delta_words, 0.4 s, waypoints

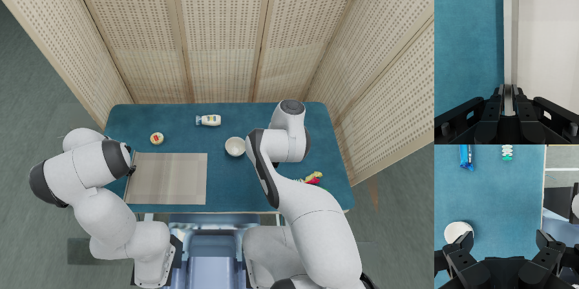R 207 834 423, 0 100 3, -1 3 -100, 85. L -482 1110 462, 0 100 -1, 100 0 -1, 11. Camera 1166, -1 87 50, 100 1 0

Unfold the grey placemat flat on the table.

R left 30 down 39 away 30 tipaway 2 cw 3 tipright 1 close 40 L left 17 down 2 tipaway 0 open 34
